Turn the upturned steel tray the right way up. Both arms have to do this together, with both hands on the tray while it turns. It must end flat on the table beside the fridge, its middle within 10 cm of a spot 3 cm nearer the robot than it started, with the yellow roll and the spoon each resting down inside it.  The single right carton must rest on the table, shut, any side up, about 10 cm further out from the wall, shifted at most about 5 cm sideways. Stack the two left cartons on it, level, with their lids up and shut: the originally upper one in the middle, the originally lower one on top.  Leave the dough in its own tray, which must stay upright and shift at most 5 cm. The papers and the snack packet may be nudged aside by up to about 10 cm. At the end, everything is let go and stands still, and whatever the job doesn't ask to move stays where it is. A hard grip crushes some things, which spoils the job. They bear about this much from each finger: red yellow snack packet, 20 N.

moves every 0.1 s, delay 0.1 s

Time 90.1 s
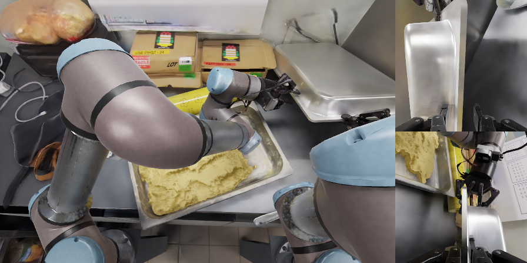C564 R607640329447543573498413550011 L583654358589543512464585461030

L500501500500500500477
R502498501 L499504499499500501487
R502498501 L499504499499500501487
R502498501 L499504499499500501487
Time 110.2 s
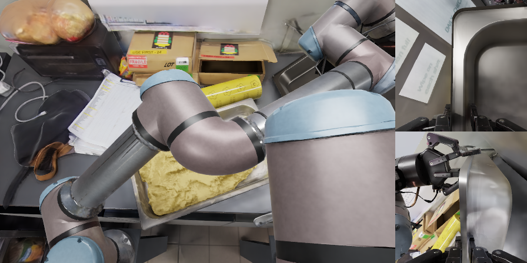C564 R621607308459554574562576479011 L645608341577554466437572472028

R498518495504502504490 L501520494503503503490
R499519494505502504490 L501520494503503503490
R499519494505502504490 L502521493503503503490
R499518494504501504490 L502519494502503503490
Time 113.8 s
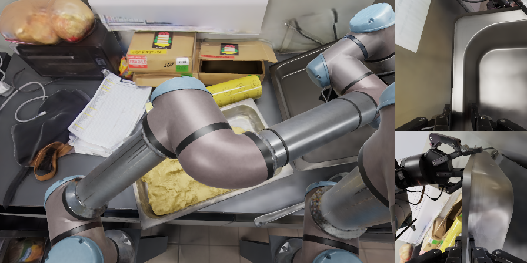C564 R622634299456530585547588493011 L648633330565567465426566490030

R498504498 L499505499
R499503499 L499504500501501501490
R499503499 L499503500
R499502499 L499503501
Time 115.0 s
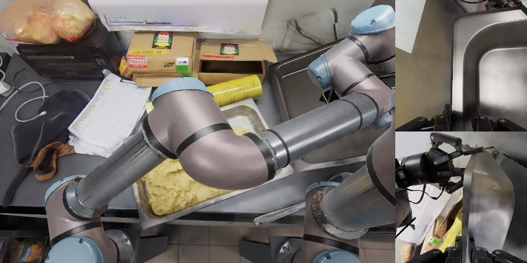C564 R622636298456529585546588495011 L648635330564569465425566492030

L500501501500499500506
hold
hold
hold
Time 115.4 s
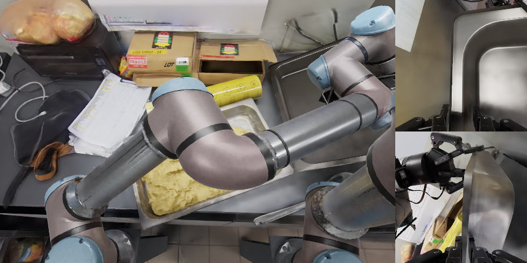C564 R622636298455529585547588495011 L648635330564569466425566491035

hold
L500498500
L500498500
L500497500
L500498500
L500498500
L498496501500501499521
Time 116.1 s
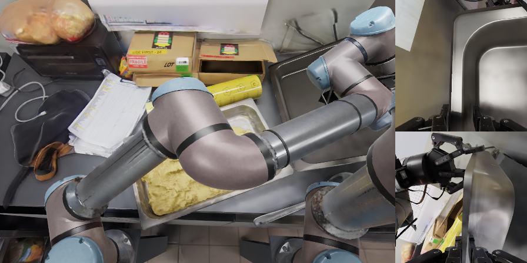C564 R622636298455528585546588495011 L648636330564569466425565491035

L497495502500501500521
L493492504500501500521
L489489506500500500521
L491490505500500500508
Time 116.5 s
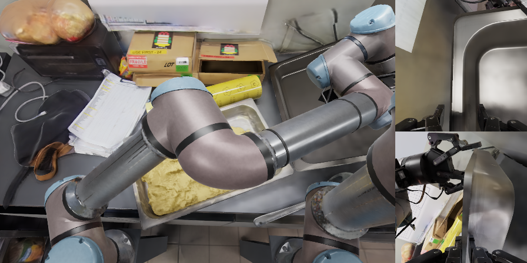C564 R622636298455528585546588495011 L647634330564569465425566491053

L488489506
L487490507
L489492506
L487493507
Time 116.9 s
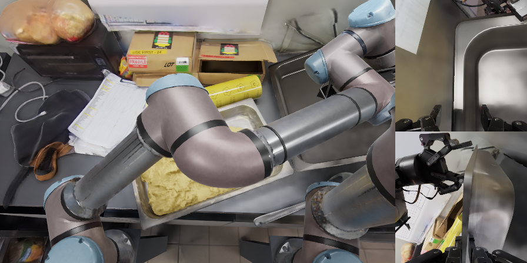C564 R622636298455528585546588495011 L644631332564568466425566491057

L485494507
L487496506
L484498506
L482500506501499500500
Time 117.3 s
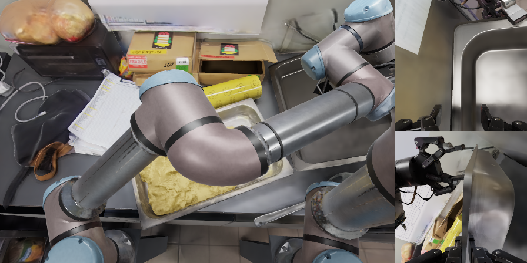C564 R622636298455528585546588495011 L641629333564568465425566491057

L485501505
L484503505
L483506506
L486506505
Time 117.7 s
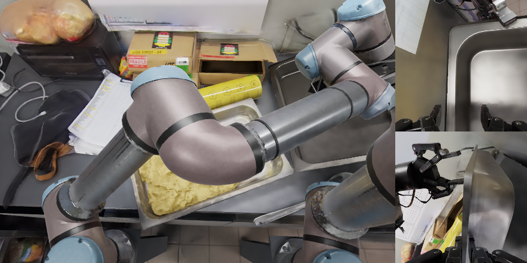C564 R622636298455529585546588495011 L638629334564569466425566491057

L484507505501499501500
L482508505
L485507504
L484508505
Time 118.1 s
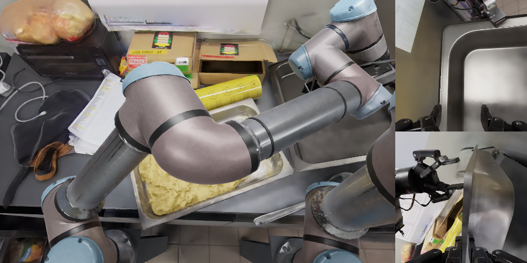C564 R622636298455529585546588495011 L634630335564569467425566491057

L483509505501499501500
L486507504
L484508505
L483508505502499500500
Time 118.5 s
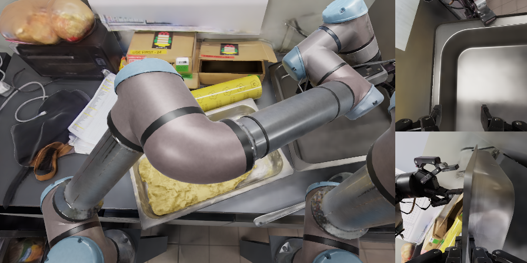C564 R622636298455529585546588495011 L630632336564570468425565491057

L486507504
L484508505
L483509505
L485508504
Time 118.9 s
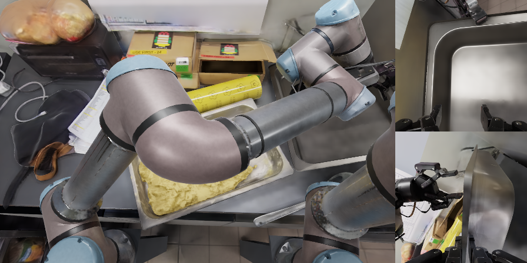C564 R622636298455529585546588495011 L626633337564570469425565491057

L484508504
L482509504501499501500
L486507504
L484508504
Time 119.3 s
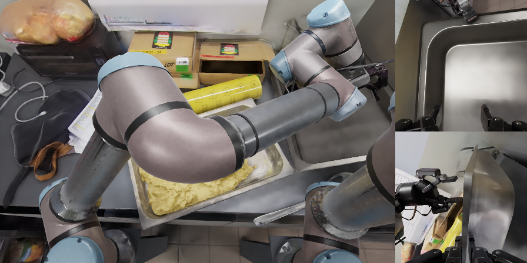C564 R622636298455529585546588495011 L623635338564570469425565492057

L483509505
L486508504
L484509505501499500500
L483509505
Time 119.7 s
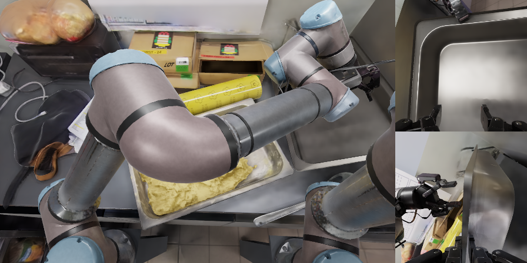C564 R622636298455529585546588495011 L619636339564571470425565491057

L486508504
L484509504501499501500
L483509505
L486508504
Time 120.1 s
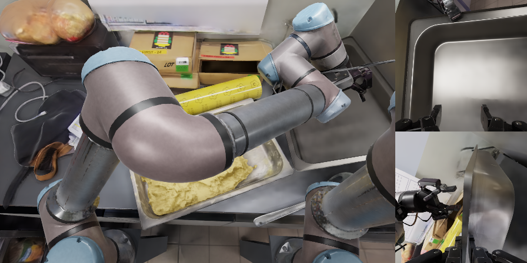C564 R622636298455529585546588495011 L615638340564571471425565491057

L484509504502499501500
L483510505
L486509504
L485510504
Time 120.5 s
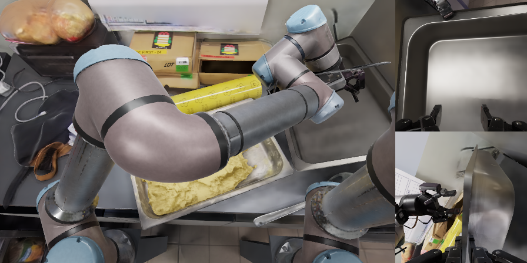C564 R622636298455529585546588495011 L612640340564572472424565491057

L484510505
L486509504
L485510504
L483510504501499500500
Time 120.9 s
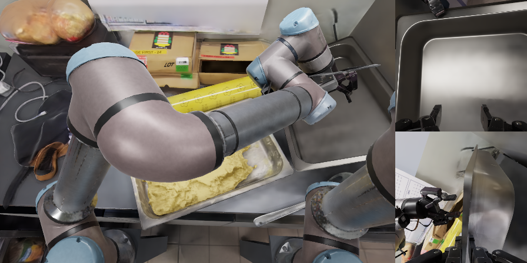C564 R622636298455529585546588495011 L608642341564572473424565492057

L487509503
L485510504
L484511505
L486509504
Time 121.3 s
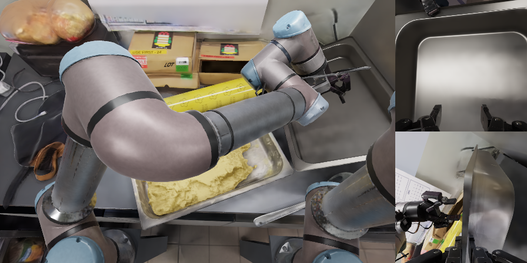C564 R622636298455529585546588495011 L605644342564572474424565492057

L485510504501499501500
L484511504
L487509503
L485511504
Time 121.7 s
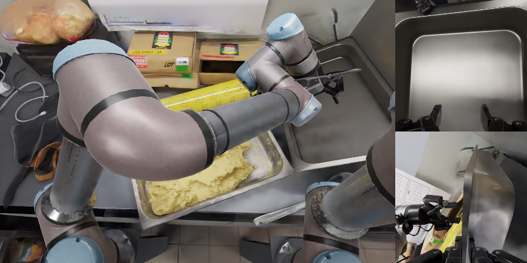C564 R622636298455529585546588495011 L601646343564572474424564491057

L484512504501499500500
L487510504
L485511504
L484512505502499501500
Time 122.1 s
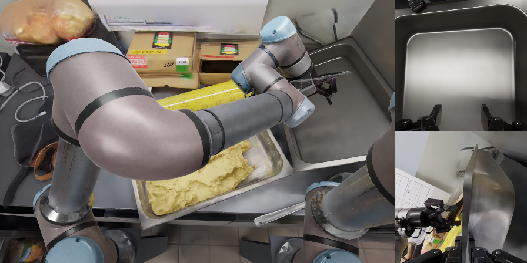C564 R622636298455529585546588495011 L598648344564573475424564491057

L487510504
L485511504
L484512504
L487510504
